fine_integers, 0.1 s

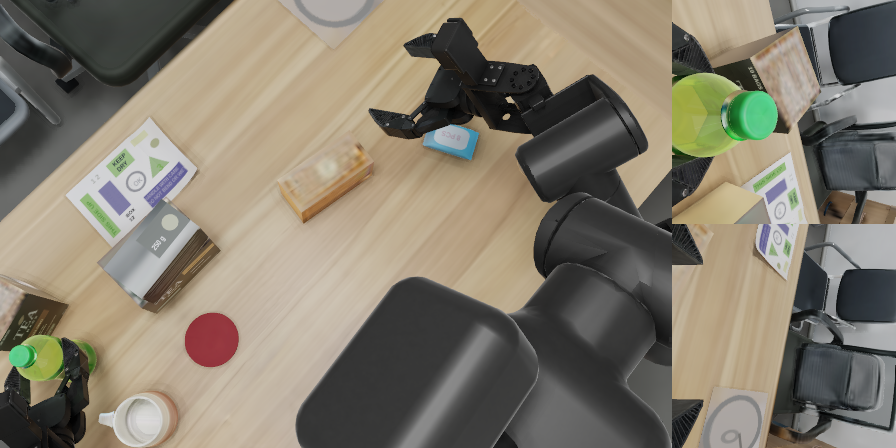R 369 -340 231, 78 20 -59, 26 -96 3, 108. L 470 287 120, 77 -30 -57, -36 -93 1, 67. Camera 130 21 1109, 16 -17 -97, -74 -68 0
36914,-34035,23077,-26890,-3777,-13757,10800,47008,28666,12035,25978,-4737,13562,6669

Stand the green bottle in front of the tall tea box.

36914,-34035,23077,-26890,-3777,-13757,10800,47263,28919,11386,26033,-4650,13561,2552
